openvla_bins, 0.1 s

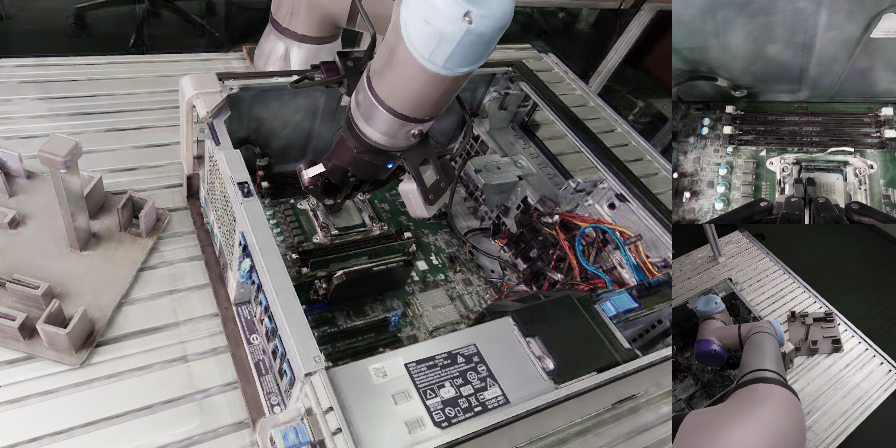R -3 -27 622, -30 43 85, 90 -16 39, 0. Camera 491, 21 -64 -74

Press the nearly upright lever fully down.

128 120 127 128 128 128 0
